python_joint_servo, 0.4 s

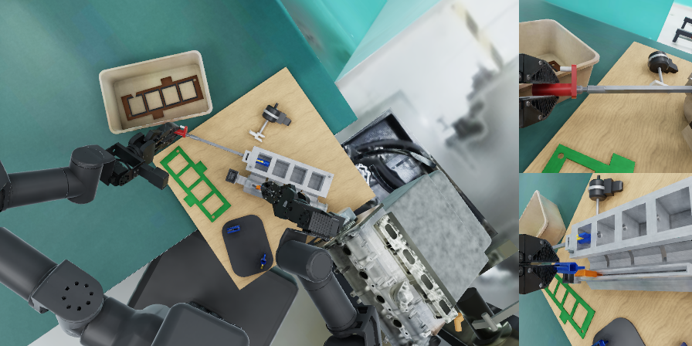R joints -29 -27 47 -122 -155 -55 -74, 378 28 193, 7 57 -82, -99 -9 -15, 4. L joints -63 86 -113 -117 6 18 13, 396 345 96, 71 -22 -67, -70 -12 -71, 16. Camera 356 33 1532, 4 3 -100, 50 -87 0
right.servo_j([-0.504, -0.464, 0.814, -2.133, -2.700, -0.951, -1.297])
right.gripper.move(0.004)
left.servo_j([-1.104, 1.495, -1.972, -2.050, 0.104, 0.320, 0.235])
left.gripper.move(0.016)

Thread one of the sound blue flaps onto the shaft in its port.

right.servo_j([-0.657, -0.419, 0.805, -1.850, -2.838, -0.793, -1.337])
right.gripper.move(0.000)
left.gripper.move(0.000)
